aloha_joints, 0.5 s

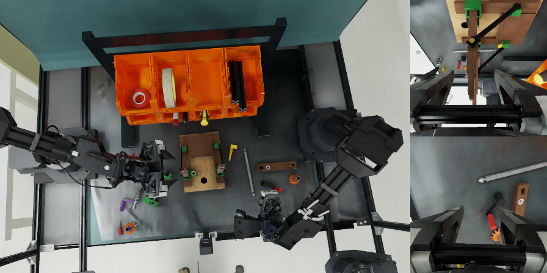R joints 49 18 11 -17 77 59, -231 -196 93, 39 3 -92, 92 -7 39, 43. L joints -21 -9 22 16 50 150, -104 82 224, 1 -51 -86, 100 3 0, 54. Camera -198 -10 1043, 22 -1 -98, -8 -100 0
[-0.368, -0.164, 0.391, 0.272, 0.864, 2.613, 0.96, 0.860, 0.313, 0.196, -0.289, 1.350, 1.035, 0.76]

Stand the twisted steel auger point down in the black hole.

[-0.368, -0.164, 0.391, 0.272, 0.864, 2.613, 0.98, 0.943, 0.322, 0.191, -0.278, 1.344, 0.451, 0.99]
